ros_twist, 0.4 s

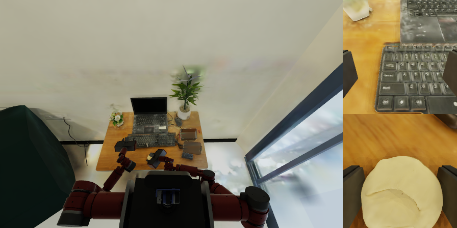R 387 144 23, 35 57 -74, 85 -53 0, 59. L 506 333 97, 82 6 -57, 7 -100 0, 77. Camera -88 3 1211, 62 -2 -78, 1 -100 3

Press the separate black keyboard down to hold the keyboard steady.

right_twist: {linear: {x: -0.001, y: -0.001, z: 0.002}, angular: {x: 0.01, y: -0.01, z: 0.00}}
right_gripper: {position: 0.078}
left_twist: {linear: {x: 0.000, y: 0.000, z: 0.000}, angular: {x: 0.00, y: 0.00, z: 0.00}}
left_gripper: {position: 0.078}
